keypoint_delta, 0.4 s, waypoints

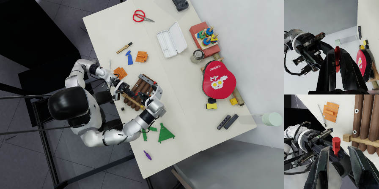R -7 840 157, -49 67 56, 56 73 -38, 26. L -41 862 151, 79 0 -61, 19 95 25, 6. Camera 1040, 0 98 19, 100 0 0

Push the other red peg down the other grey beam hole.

R488516514502501500496495504 L500500500499494498501505501
